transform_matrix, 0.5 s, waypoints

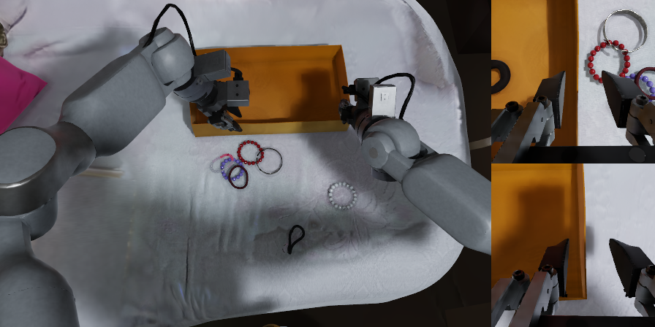R 634 -212 75, 67 0 -75, -2 -100 -2, 38. L 587 48 91, -3 -43 -90, -100 2 2, 35. Camera 125 54 1104, 34 -2 -94, -5 -100 0
right matrix: 0.746 -0.021 0.666 0.634 -0.026 -1.000 -0.003 -0.212 0.666 -0.015 -0.746 0.075; gripper: 0.038
left matrix: -0.005 -1.000 -0.029 0.587 -0.903 0.017 -0.429 0.048 0.429 0.024 -0.903 0.091; gripper: 0.035

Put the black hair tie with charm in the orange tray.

right matrix: 0.769 -0.051 0.638 0.578 -0.056 -0.998 -0.013 -0.177 0.637 -0.025 -0.770 0.106; gripper: 0.050
left matrix: 0.075 -0.996 0.050 0.558 -0.862 -0.090 -0.499 0.097 0.502 -0.005 -0.865 0.152; gripper: 0.098
